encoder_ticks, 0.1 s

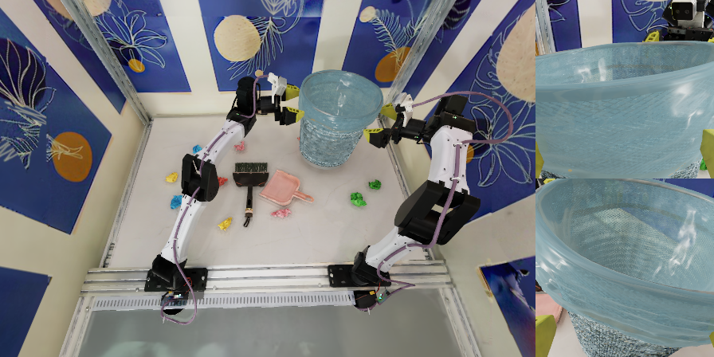R joints -29 98 95 -55 -69 -60, 409 -346 309, 61 73 -31, 78 -62 8, 96. L joints -27 149 144 14 64 -8, 509 -125 299, -2 -100 4, -100 2 4, 97. Camera -108 -5 846, 51 0 -86, -2 -100 -1
1721,3164,3134,1419,1264,1361,96,1744,3748,3684,2203,2779,1952,97

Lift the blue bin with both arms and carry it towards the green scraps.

1686,3136,3072,1329,1264,1249,97,1684,3743,3618,2327,2816,1939,97
